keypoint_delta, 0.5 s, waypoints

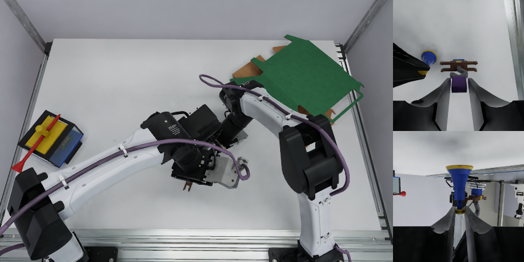R 15 771 272, -57 69 -45, 64 3 -77, 14. L -13 722 206, 35 92 -15, -35 -2 -94, 20. Camera 860, 0 91 42, 100 0 0

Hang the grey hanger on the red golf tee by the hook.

R500501498513500483495498506 L500498500510500521496499483
